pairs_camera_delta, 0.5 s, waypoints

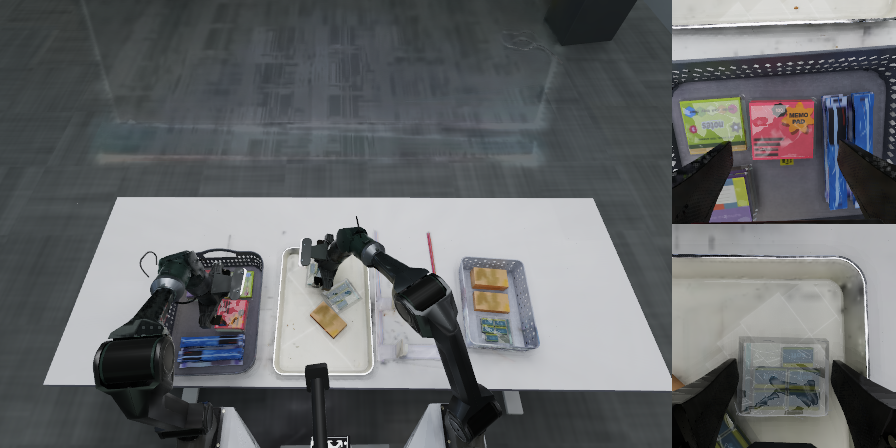R -52 133 1102, -40 43 81, 4 -88 48, 85. L -284 207 974, 18 55 82, -3 83 -55, 90. Camera 1031, -1 -54 -84

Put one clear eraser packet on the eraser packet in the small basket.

R: position x=+5 y=+5 z=+10 rotation rx=+0.0 ry=+0.3 rz=+0.4 grip=+1 | L: position x=-4 y=-9 z=-9 rotation rx=+0.6 ry=-0.8 rz=+0.1 grip=-1
